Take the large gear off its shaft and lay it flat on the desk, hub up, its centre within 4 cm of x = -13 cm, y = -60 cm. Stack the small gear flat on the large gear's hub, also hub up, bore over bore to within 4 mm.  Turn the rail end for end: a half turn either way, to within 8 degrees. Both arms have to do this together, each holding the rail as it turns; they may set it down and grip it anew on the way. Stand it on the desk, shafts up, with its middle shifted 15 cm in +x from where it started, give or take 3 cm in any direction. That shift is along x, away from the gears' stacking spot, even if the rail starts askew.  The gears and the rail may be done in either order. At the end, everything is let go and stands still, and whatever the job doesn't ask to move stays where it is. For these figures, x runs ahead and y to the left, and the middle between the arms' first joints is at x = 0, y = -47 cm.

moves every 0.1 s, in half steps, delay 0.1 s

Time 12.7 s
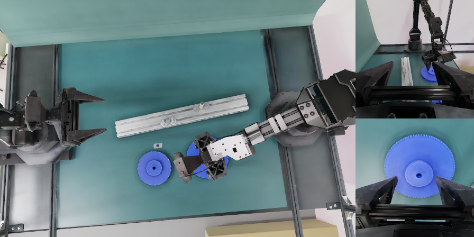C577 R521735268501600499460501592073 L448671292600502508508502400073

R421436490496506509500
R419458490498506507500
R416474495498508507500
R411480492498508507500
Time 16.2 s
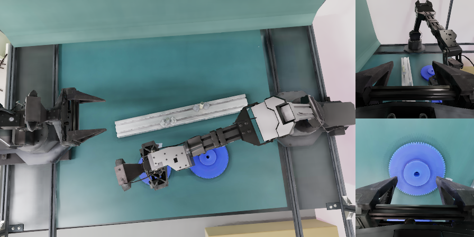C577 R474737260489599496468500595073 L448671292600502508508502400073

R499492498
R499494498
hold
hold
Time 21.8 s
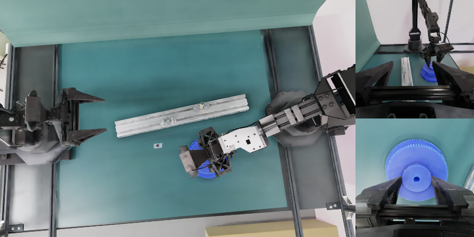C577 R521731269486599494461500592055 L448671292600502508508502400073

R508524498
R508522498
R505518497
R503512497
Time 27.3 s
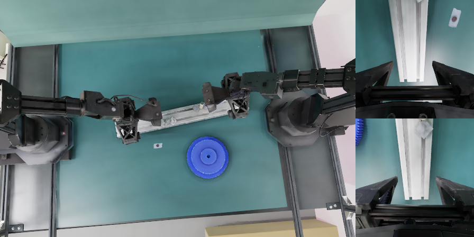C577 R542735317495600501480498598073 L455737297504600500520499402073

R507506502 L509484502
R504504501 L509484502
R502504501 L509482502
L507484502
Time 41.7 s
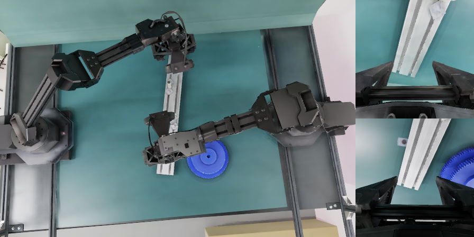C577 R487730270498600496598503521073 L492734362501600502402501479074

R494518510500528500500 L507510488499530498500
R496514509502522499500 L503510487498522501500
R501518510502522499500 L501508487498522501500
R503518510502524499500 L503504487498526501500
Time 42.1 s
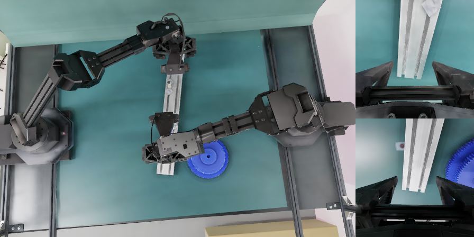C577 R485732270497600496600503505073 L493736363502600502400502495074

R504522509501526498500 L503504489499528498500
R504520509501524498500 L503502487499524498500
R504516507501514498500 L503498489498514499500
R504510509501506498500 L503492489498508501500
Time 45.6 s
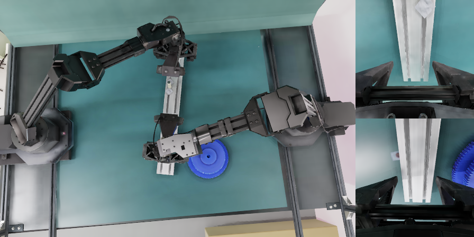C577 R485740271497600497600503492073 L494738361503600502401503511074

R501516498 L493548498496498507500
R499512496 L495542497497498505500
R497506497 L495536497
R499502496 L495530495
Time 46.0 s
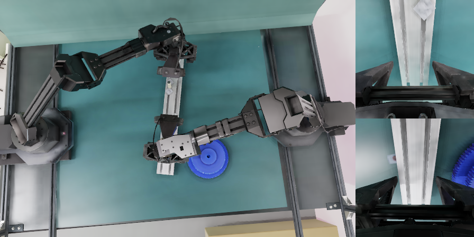C577 R486743271499600498600501492073 L494741361502600502401502511074

L493532496497498505500
L492532494495498505500
L490532494495498505500
L493526496497500505500
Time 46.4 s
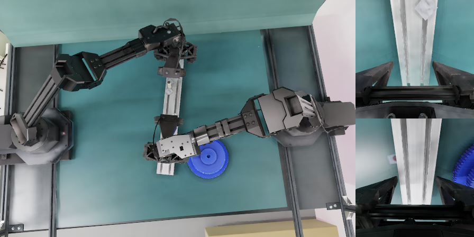C577 R485744271499600498600501492073 L494742361502600501401502510074

L496514499
L498508499
R497498497 L498504501
R499498498
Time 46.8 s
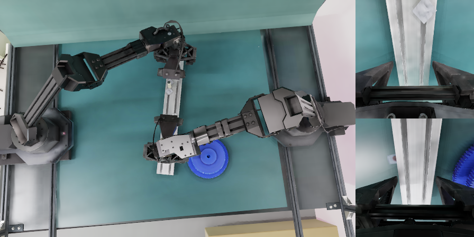C577 R485744271499600498600501493073 L493744361501600500401501510074

hold
hold
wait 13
R500500500500498500460 L500498500500498500460
R500500500500498500460 L500498500500500500460
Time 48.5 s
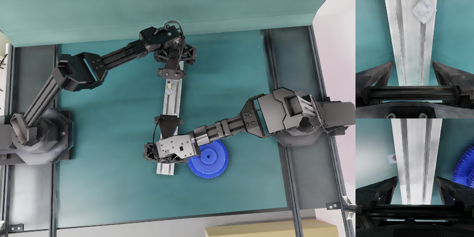C577 R485744271499600498600501493067 L493745361501600500401500510067

R500500500500500500460 L500500500500500500460
R500500500500500500460 L502498499500500500460
R500500500500500500460 L501500498500500500460
R493464498499500504490 L504462507501498496490
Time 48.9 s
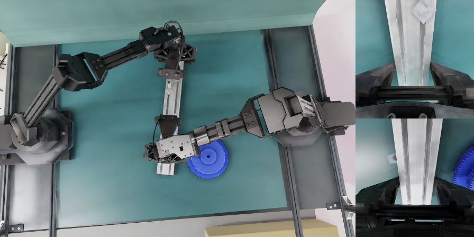C577 R485744271499600498600501493061 L493745361500600500401500510061

R484428496498498509490 L508426514504498493490
R508402506498488507490 L489396520505486495490
R534388518500478506490 L468378527505476495490
R554404531501468504490 L454386531505466495490
R564428537501462504490 L446408531505460495490
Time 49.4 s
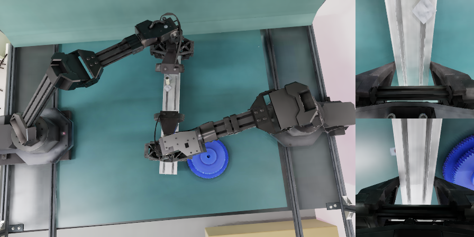C577 R489731272498600497600502501060 L489734362499600499400499501061

R549456530501472504490 L459432523506468492490
R552468534501470504490 L459446517507466494490
R560476538501466504490 L454456512505462495490
R546478533501474504490 L464458514505470495490
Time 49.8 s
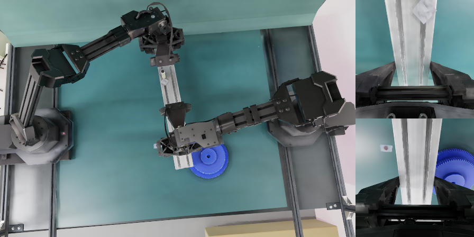C577 R500725276499600497597502522060 L481728365499600499402499480061

R546486542501472504490 L462462512505470495490
R554488548501468504490 L456466507505464495490
R543488538501472504490 L466468505505470495490
R543494545501472502490 L466472503505470495490
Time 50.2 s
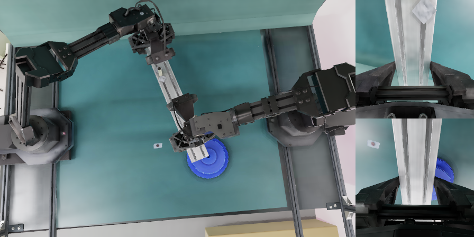C577 R509723283499600497591502541060 L473726365499600499408499461061

R549498553501468502490 L462476498505466495490
R541498547501472504490 L468476498505470495490
R540500551501472504490 L472476495505470495490
R546500556501468502490 L471478491505466495490
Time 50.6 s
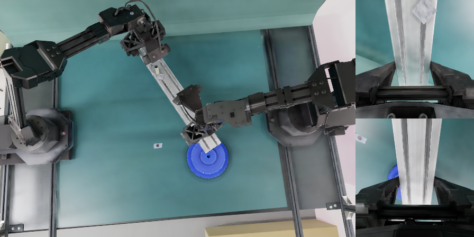C577 R517722290499600497582502557061 L466725365499600499417499444061

R538500550501474502490 L475478492504470493490
R537502554501472502490 L477476490506470492490
R539502560501468504490 L475478484505466495490
R533504553501474502490 L480478489505472495490
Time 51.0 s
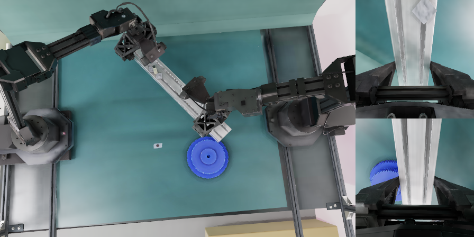C577 R525722299500600497569503572061 L460725362499600499430499429061

R531504556501474502490 L483480484505472495490
R533506564502470501490 L484480479504468493490
R529506556502474501490 L487480483504472493490
R527506561502472501490 L492482477505472495490
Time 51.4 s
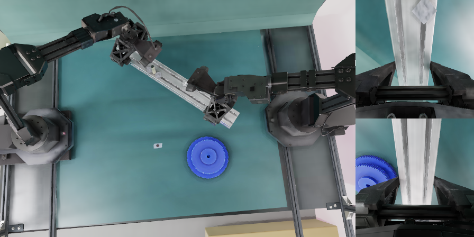C577 R531722309499600497554502584061 L455725359499600499445499417061

R529506569500468500490 L494482469505468495490
R524506560500472500490 L499482471505472495490
R520508561500472500490 L502484468504472493490
R520508567502470499490 L502488462502470493490
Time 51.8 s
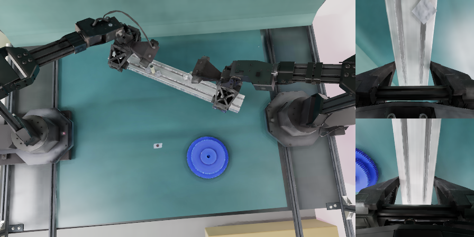C577 R535722320499600498537502593061 L451724355499600500461499408061

R516508562502474499490 L506488467502474493490
R511512565500472500490 L510490466502472493490
R505514575500470500490 L509496463503470495490
R499514568500472500490 L508496467503472495490
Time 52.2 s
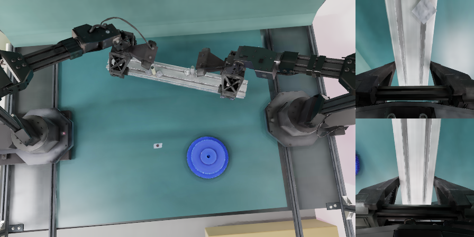C577 R539722332500600499519501598061 L450725349500600500480500402061

R496516569502472499490 L512500466502472493490
R495522576502470499490 L515504463500470494490
R494522570502474499490 L518504466500472494490
R491534567500474500490 L520520466501474496490
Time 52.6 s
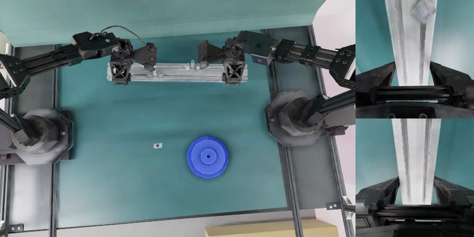C577 R540724344501600499499501600061 L450727344500600500499500400061

R487544570502474501490 L520536466501472496490
R489548567501474502490 L520544466499474498490
R490552542500484500490 L519548476499484498490
R491552519498492501490 L514548482499492498490
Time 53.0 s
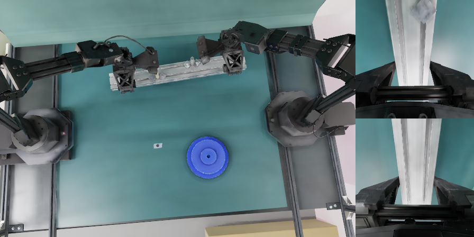C577 R541731355501600500482500598060 L451733339500600500516500401061

R491550506 L511544487
R495542503498498499490 L511540489
R496538499 L513532488
R497534495 L511526489499500498490
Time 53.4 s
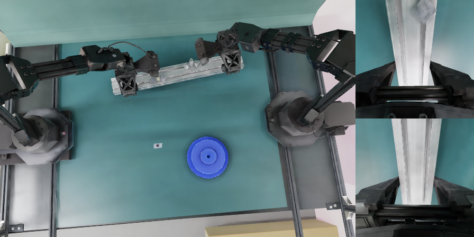C577 R540737357502600500478500598060 L451739338500600500520500402061

R500532494 L513522488
R500530494498500499490 L514520490
R500530494 L514520490
R500530494 L514520490499502498490
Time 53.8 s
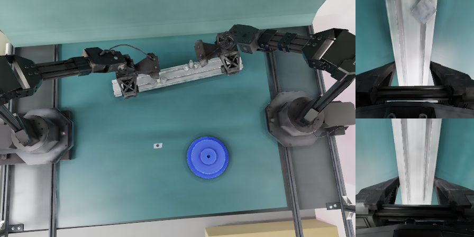C577 R540740357502600500477500597060 L451742338500600500521500402061

R500526494496500499490 L512516491
R500520494 L512512491
R500516494 L512506491
R500516494 L513504493
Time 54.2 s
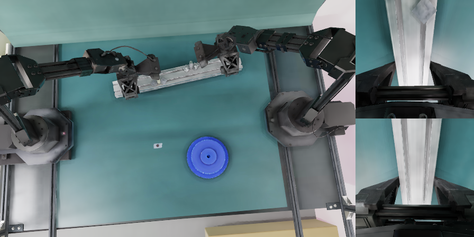C577 R540742358502600500477501597060 L451744337500600500522500402061

R500516494 L513504493
R500514492 L513506493
R500510492 L513504493
R501510489 L511504493
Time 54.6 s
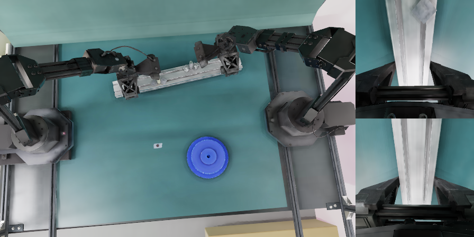C577 R540742358502600500477501597060 L451744337500600500522500402061

R499510490 L513504493
R500510492 L511504493
R500508492 L511504493
R500506492 L511504493
R500506492 L511504493
R500506492498500499514 L511504493500502500514
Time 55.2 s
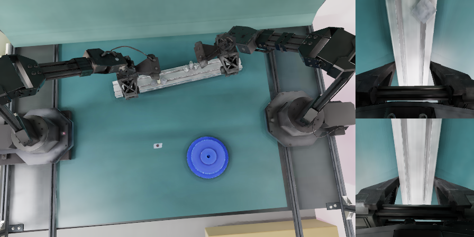C577 R540743358502600500477501597060 L451744337500600500522500402061

R500508492498500499514 L511504493500502500514
R500506492498500499512 L511504495500502500512
R505506497 L504502501
R502482506502502499500 L508478508501500498500
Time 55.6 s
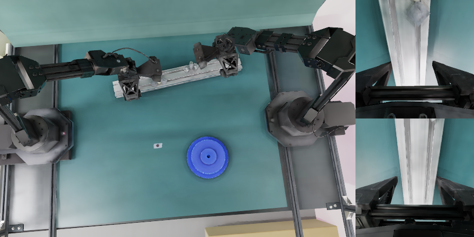C577 R539743357501600499476501597073 L453745336501600500520499402073

R494458510503502503500 L513452511505500495500
R494426510505500505500 L508422508503500495500
R496400507505500505500 L502400506
R508392498 L485392500
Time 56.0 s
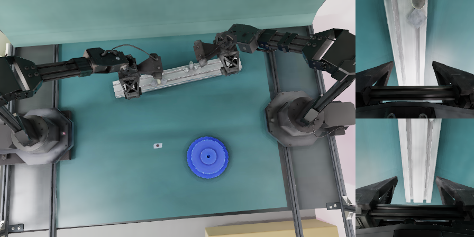C577 R539737357501600499476501597073 L454738336502600500520500402074

R518390491 L473392493
R520422491 L475422490
R516454492502502501500 L478454495
R511476495500502500500 L482478496501498502500
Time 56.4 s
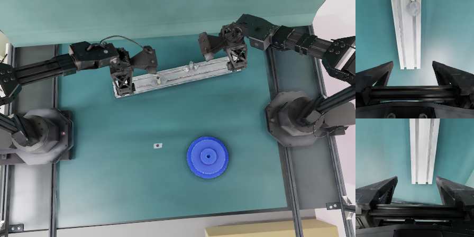C577 R542722354501600500476501597073 L451723335503600501520500402074

R513482494 L478486495
R515486494499500498500 L478490494497500505500
R515486494 L477490492
R512492497 L480494495
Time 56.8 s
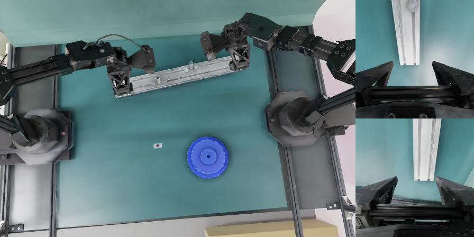C577 R543719353501600499476501597073 L450720334502600500520500402074

R508494500 L483496498
R507496502 L485498500
R506496500 L486498502
R504496501 L490498501
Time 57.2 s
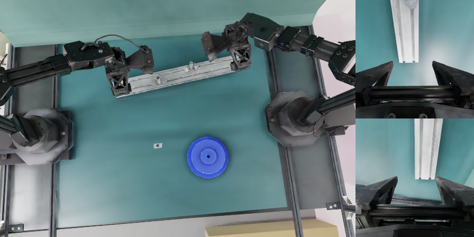C577 R544719353501600499476501597073 L449720333501600500520499402074

R504496501 L494498502
R504498501 L495502503
R503498503 L497502503
hold
